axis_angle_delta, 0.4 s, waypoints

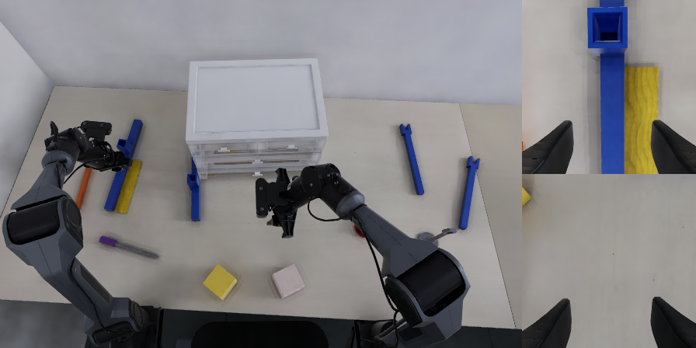R 272 -18 140, -1 41 -91, 99 12 4, 55. L 411 438 77, 26 -1 -97, -8 -100 -1, 53. Camera 10 -6 937, 41 2 -91, 5 -100 0

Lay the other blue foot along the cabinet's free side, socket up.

right position: -1.1 -5.8 0.0; rotation: -0.68 0.00 -0.73 0.8; gripper: 5.5
left position: 1.1 -0.1 -4.7; rotation: -0.36 0.61 0.71 0.2; gripper: 5.5
